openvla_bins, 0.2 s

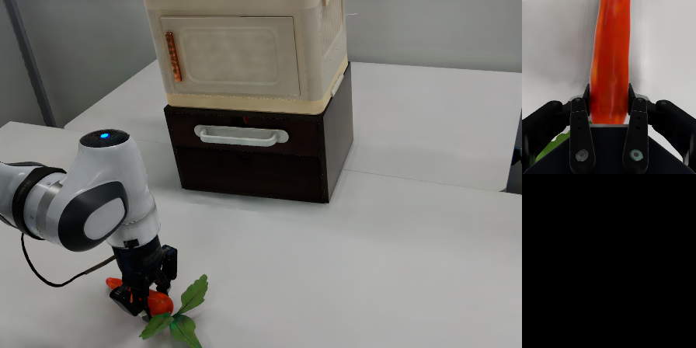R -184 234 1026, 12 83 55, 57 -51 64, 43. Camera 751, -12 -83 -55

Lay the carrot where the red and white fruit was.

129 128 129 129 128 127 28
